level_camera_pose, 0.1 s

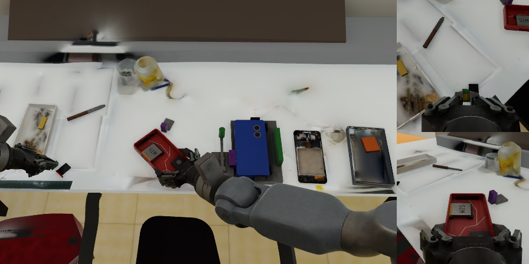R -85 956 530, -58 53 63, 74 0 67, 84. L -378 935 507, 33 87 38, 73 2 -68, 14. Camera 965, 0 84 54, 100 0 0
R479739383442553563574500567084 L405734377533587538573502432014

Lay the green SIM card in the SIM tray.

R479739383442553562574501568042 L410736376532587537575500434011
